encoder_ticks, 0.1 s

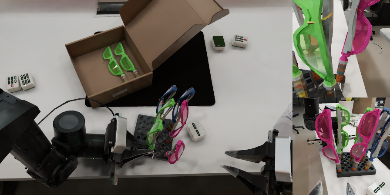R joints -10 83 7 44 -80 -33, 217 -170 105, 32 94 -10, 95 -32 2, 28. L joints -27 128 36 77 61 14, 267 -4 39, -2 -99 -13, -100 2 -1, 9. Camera 72 3 603, 51 -1 -86, -1 -100 0
1932,2991,2129,2552,1134,1671,28,1737,3499,2456,2928,2745,2212,9

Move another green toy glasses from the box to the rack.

1932,2991,2129,2552,1134,1671,28,1737,3493,2456,2914,2744,2216,28
